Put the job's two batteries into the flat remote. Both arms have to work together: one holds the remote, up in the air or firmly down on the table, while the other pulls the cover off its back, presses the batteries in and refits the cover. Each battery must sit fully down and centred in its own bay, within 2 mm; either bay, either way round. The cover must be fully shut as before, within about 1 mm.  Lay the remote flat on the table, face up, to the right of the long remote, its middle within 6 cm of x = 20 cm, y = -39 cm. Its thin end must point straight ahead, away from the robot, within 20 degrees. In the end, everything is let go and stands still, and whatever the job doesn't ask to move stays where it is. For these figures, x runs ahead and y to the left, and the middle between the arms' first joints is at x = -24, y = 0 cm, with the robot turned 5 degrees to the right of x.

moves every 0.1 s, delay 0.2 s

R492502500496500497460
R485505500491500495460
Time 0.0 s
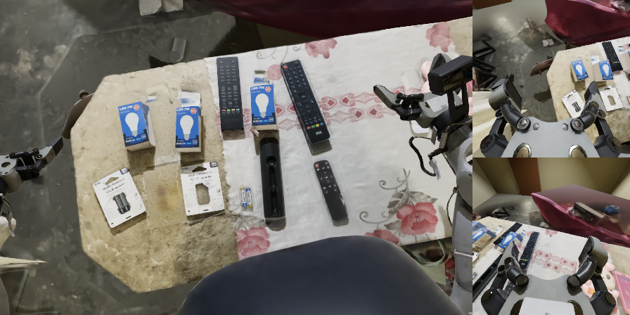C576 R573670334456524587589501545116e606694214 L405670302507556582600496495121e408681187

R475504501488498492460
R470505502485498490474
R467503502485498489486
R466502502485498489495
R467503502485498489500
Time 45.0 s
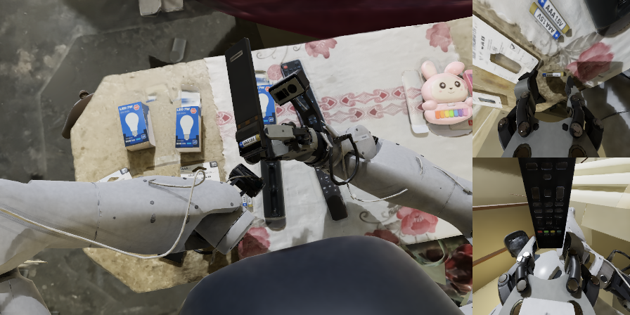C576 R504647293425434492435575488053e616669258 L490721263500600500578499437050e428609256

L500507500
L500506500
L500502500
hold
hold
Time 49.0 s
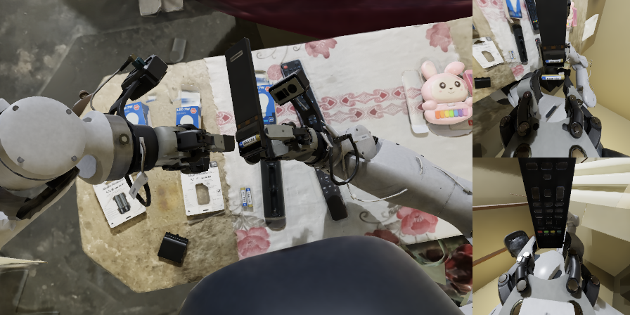C576 R504647293425434492435575488053e616669258 L496640287572567519567426508041e393604221

L510508499
L508506500
L507505500499500499490
L507505500
L507505499
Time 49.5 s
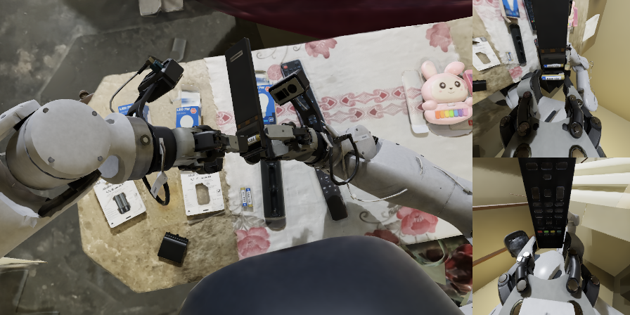C576 R504647293425434492435575488053e616669258 L499643288572567519567426509041e394605224

L507505499
L504504499
L502503499
L501502499
L501502499
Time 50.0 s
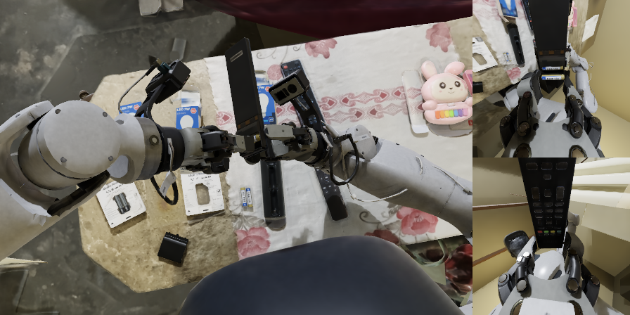C576 R504647293425434492435575488053e616669258 L501644288572567519566426509041e395605225

L501502499
L501501499
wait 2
L503503500
L506505500499500500490
L505504499
L503504500
L503504500
L504505500
L504505500
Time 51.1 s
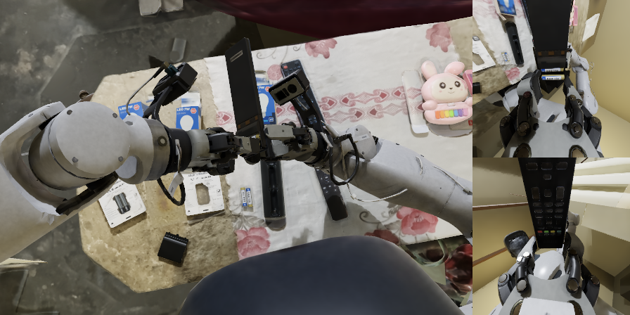C576 R504647293425434492435575488053e616669258 L503646288572567518566426509041e395605227

L504505500
L504505499
L504504498500502500490
L502503498
L502502498499500500490
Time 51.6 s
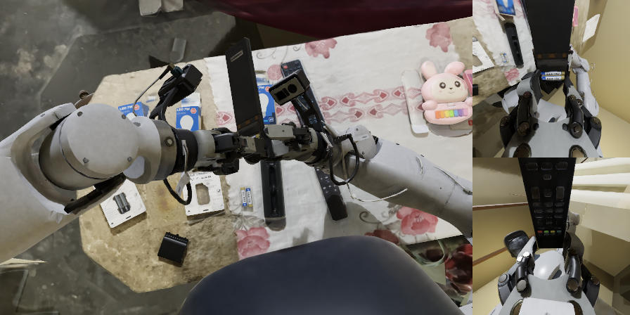C576 R504647293425434492435575488053e616669258 L505648288572567519566426509041e396606228

L502502498497499499490
L502502498498500500490
L502502497500501500490
L502502497
R499499498 L502501497
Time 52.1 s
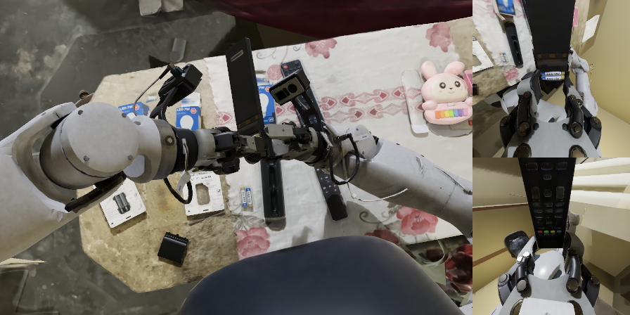C576 R504647293425434493435575488053e616669258 L505648289572567519566426510040e396606228

R499499498 L502501497
R499499498 L502501497
R499499498 L502501497
R499499498 L502501497
R499499498 L502501497
R499499498 L502501497
R499499498 L502501497499501500515
R499499498 L502501497499501500515
L502501497500501500513
R500497500 L500503498
R500497500 L500503498
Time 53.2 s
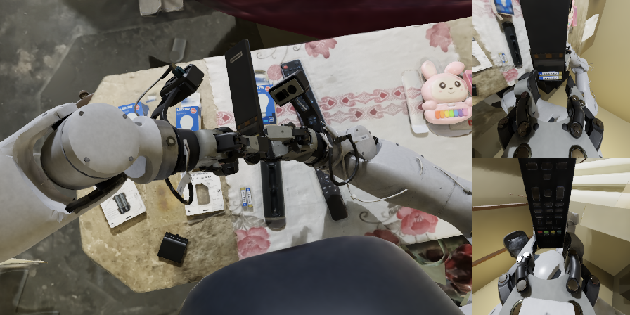C576 R504647293425435492436575488053e616669258 L505647288573566518566425509053e396606228

R500498500 L500503498
R500498500 L500503498
R500498500 L496500498
R500498500 L492496497
L484488497499500501513
R500502500 L477480499500500500513
R500502500 L470487496501501504508
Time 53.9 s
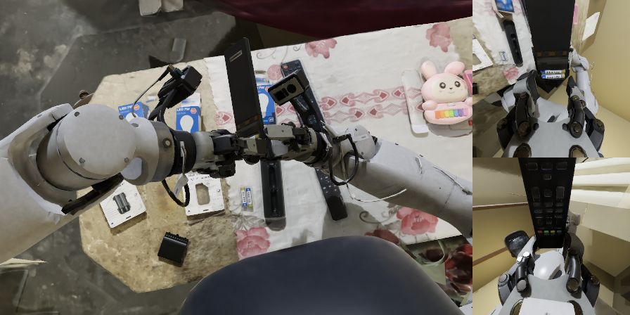C576 R504646293426433492434575488053e615670258 L501645286573567516566426510062e395605225

R500502500 L466498490501503508500
L474502491501503507500
L482513490500503507500
L486525486500505510500
L487529484500505511500
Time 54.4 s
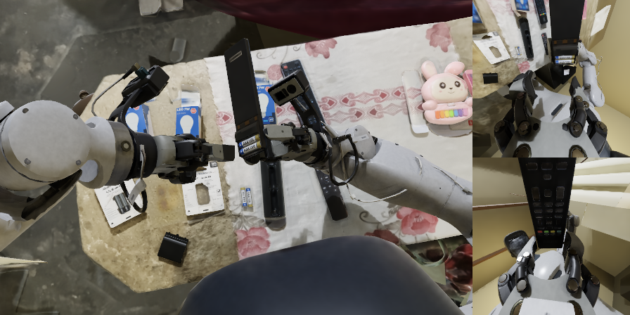C576 R504647293425434492435575488053e615669258 L489647282565575513575434504066e392604219

L487528484500505511500
L486530483499506511500
L486529484499506511500
L487529485500506511500
L487529484500506511500
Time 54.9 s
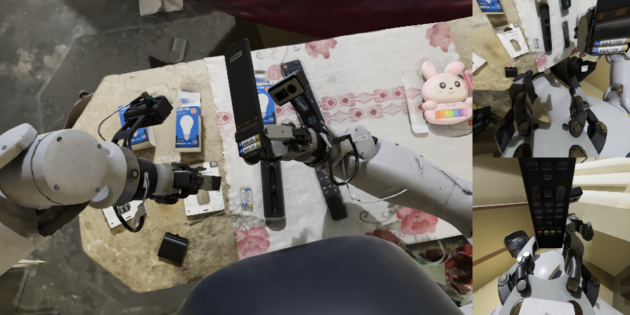C576 R504647293425434492435575488053e615669258 L483661275552585507586448497066e391604218

L487529483499505510500
L487529483500505511500
L486530483500506512500
L487529484499506511500
L487529484499506511500e501504506
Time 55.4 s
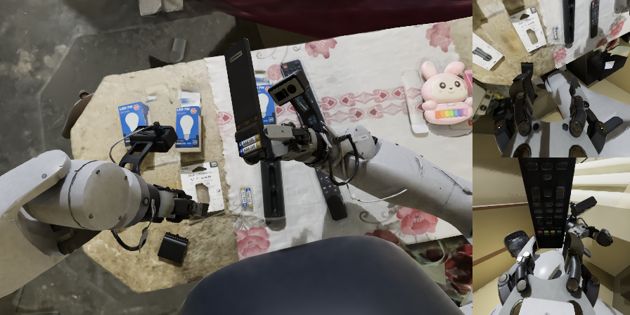C576 R504647293425434492435575488053e615669258 L475677266533594504593467486066e392604219

L487530483499506511500e501504507
L489529482499506510500
L487530483499506511500
L486531482499506511500
L487530482499506511500
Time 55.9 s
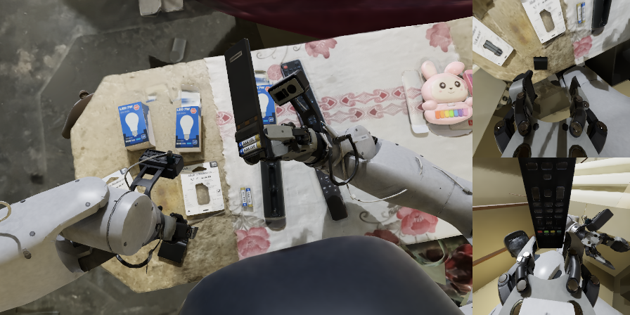C576 R504647293425434492435575488053e615669258 L469690260517599502596484476066e393605222

L490532485499505509500
L492533489499504507500
L493531490499502506500
L495521493499501504500
L497518495
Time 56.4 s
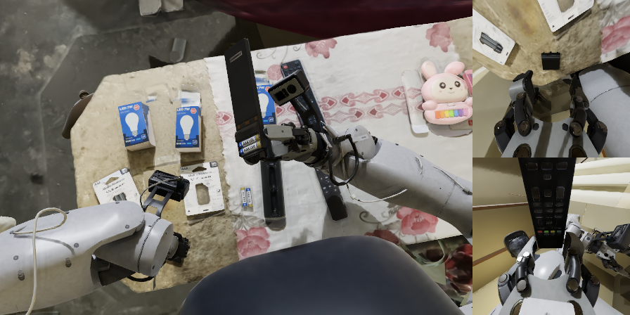C576 R504647293425434492435575488053e615669258 L464706253502600501595499469066e396607229

L498517499
L498516499e504502508
L499513500e505499507
L498510500
L499508501
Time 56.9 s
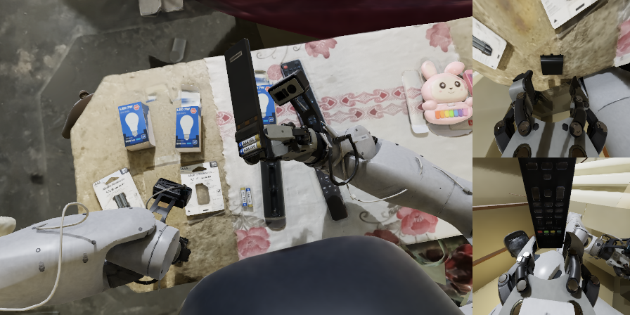C576 R504647293425434492435575488053e615669258 L464714253501600500595499469066e398610232

L499507500
L499507501
L498507501
L498507500e505496505
L499505500e506493505
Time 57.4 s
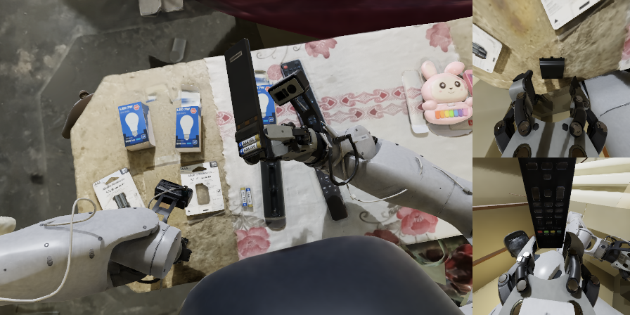C576 R504647293425434492435575488053e615669258 L464717253501600500595499469066e399610234

L498501501
L498499502
L499500502
hold
hold
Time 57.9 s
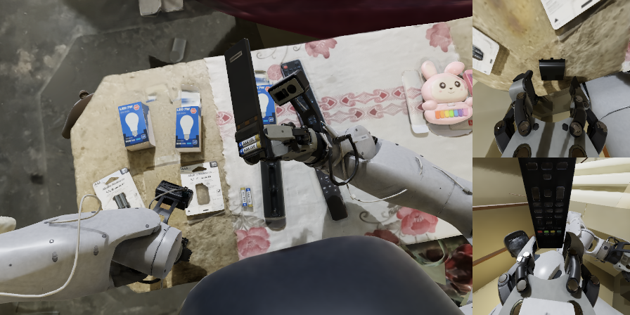C576 R504647293425434492435575488053e615669258 L463718253501600500595499469066e400609236

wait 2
L499505500
L499510500
L500511499
L500507499
L500506500
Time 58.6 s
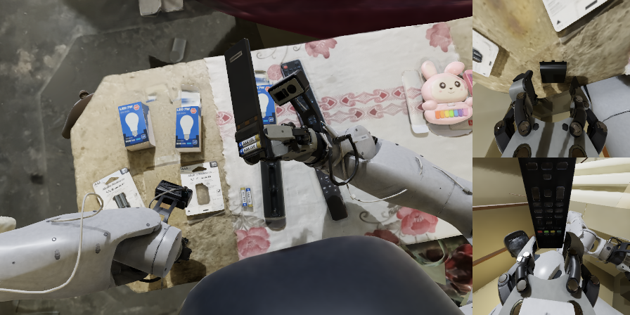C576 R504647293425434492435575488053e615669258 L463720253501600500595499469066e401610236

L500507500e506497506
L500507500e507496507
L499506500
L499505501
L500502499
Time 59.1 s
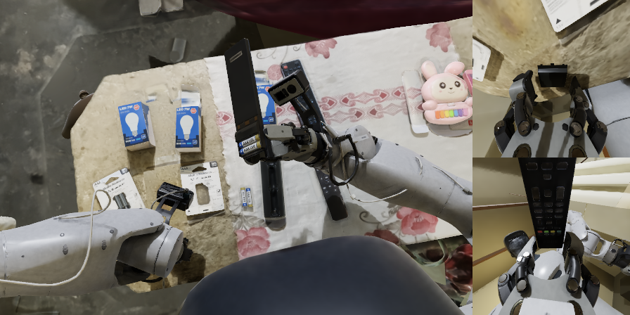C576 R504647293425434492435575488053e615669258 L463723253501600500595499469066e403610238

L500499500
L500499500501501500460e504494502
L501499500501501500460e504494502
L500499500500500500460
L500500500500500500460
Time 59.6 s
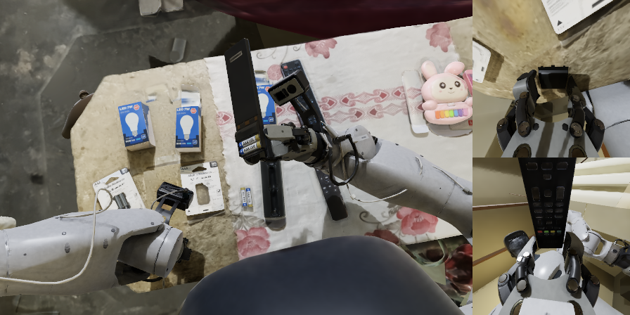C576 R504647293425434492435575488053e615669258 L463724253501600501595500468050e403610239

L500500500500500500460
L500500501500500500460
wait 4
L500485500
L500470500
L500453505501499498490
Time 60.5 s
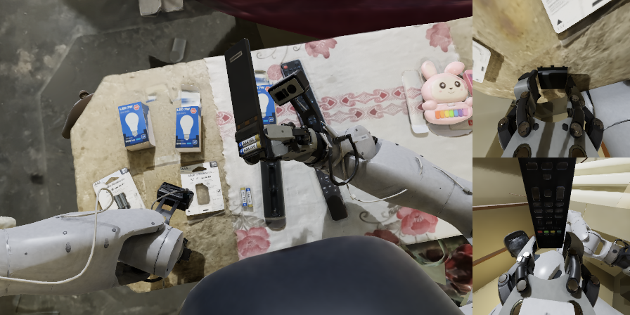C576 R504647293425434492435575488053e615669258 L463720252500600499595500469050e402606236

L500444509501499497490
L497443523502496492490
L494446533501493487490
L490450541501490484490
L491452543500489483490
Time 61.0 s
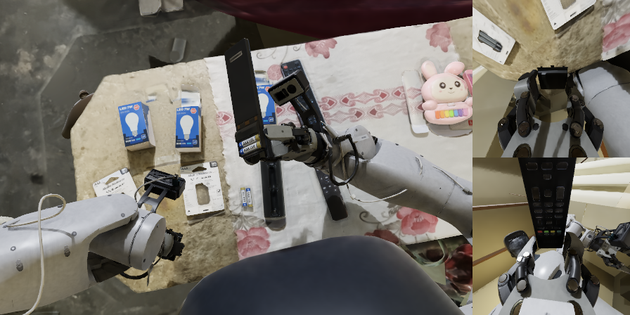C576 R504647293425434492435575488053e615669258 L463697258512599497595488473050e398598224

L496452542500489482490e488513484
L501451541500489482490e492513493
L512451535499490482490
L518451531499490483490
L527453526499492485490
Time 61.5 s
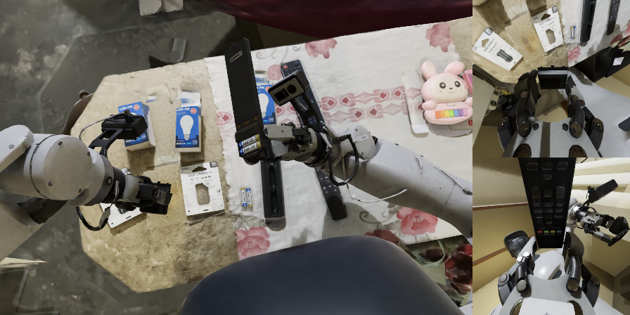C576 R504647293425434492435575488053e615669258 L465670279545589500589455493050e393600216

L532454522499492486490
L536455519499493486490e504504514
L536456519499493486490e504506515
L539458518499493485490
L540459518499493486490
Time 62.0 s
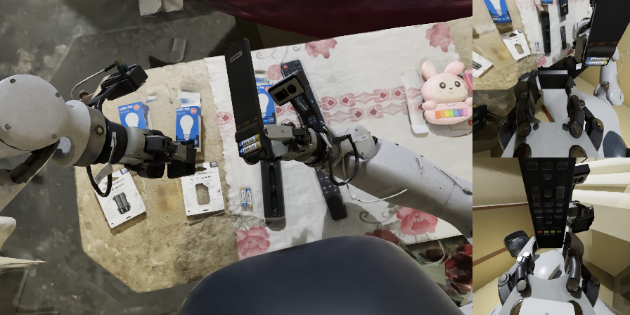C576 R504647293425434492435575488053e615669258 L481649288565576504576435505050e395599221

L531481511499496492490
L520501505
L514511501
L512508500
L509506500499500499490e500507506
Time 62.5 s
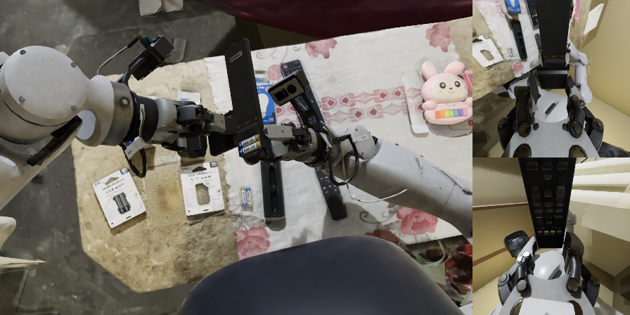C576 R504647293425434492435575488053e615669258 L495641293573568508567426510050e398600227

L507505500e500508505
L506505500
L506505500
L506504500
L506504500
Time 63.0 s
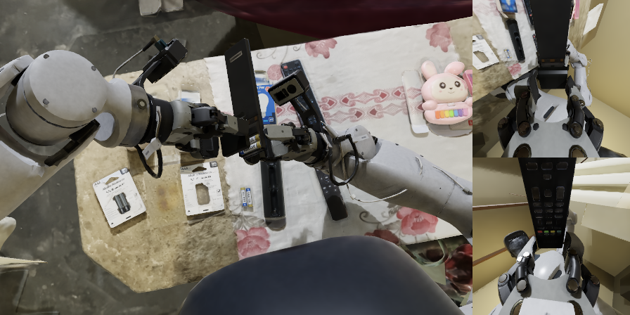C576 R504647293425434492435575488053e615669258 L498643293574567508566426511050e399601229

L505503500
L503502499
hold
hold
hold
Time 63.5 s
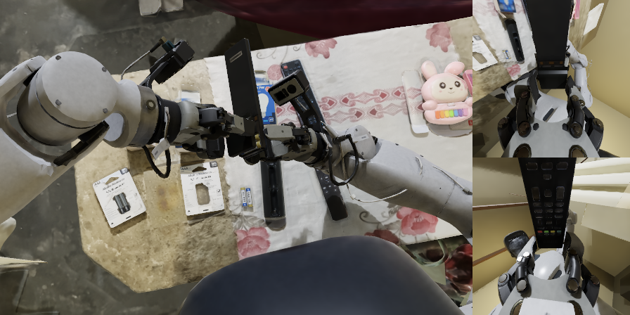C576 R504647293425434492435575488053e615669258 L500644293574567508566426511050e399602231

hold
L501503500500499499490
L503506500
L503506500
L504505500
L505504500
L505504500
L504504500
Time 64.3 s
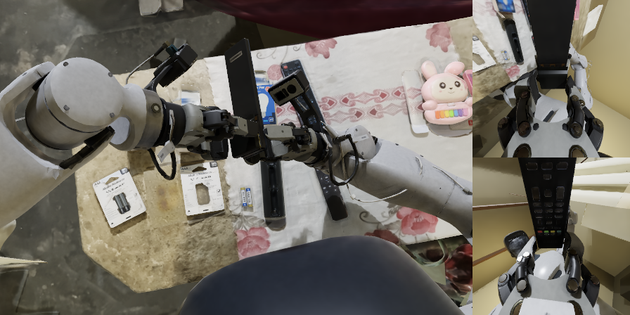C576 R504647293425434492435575488053e615669258 L502646293574567508566425512050e400602231

L504504500
L504503499500501500490
L503502499501502500490
L502502499499500500490
L502502499498499500490
